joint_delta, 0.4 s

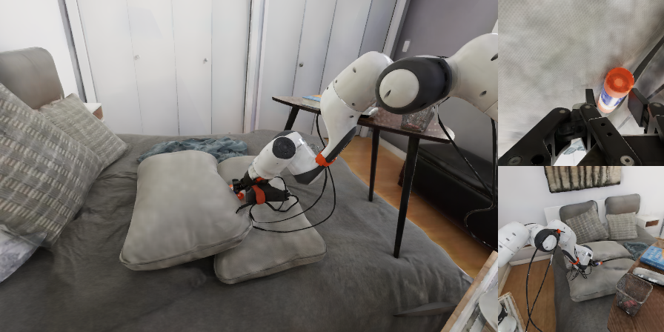R joints 4 64 -1 -78 -98 173 119, 782 107 -302, 64 -8 -77, 27 96 12, 38. Camera 81 647 245, 70 -56 -44, -60 -80 6

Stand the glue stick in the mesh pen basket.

R492530506538516515468501
